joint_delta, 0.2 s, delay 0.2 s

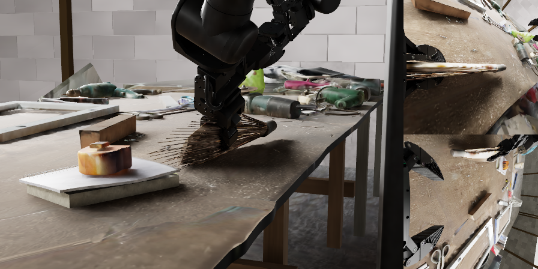R joints 42 -73 21 -79 -28 -46 13, 225 -377 175, 55 61 -57, 81 -57 17, 101. L joints -22 51 -86 -79 -19 -21 0, 205 106 37, 15 -74 -66, -84 25 -47, 19. Camera -23 1308 243, 21 -96 -16, -98 -21 0

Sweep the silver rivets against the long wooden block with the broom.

R500500500500500500500499 L494490501514505495495481
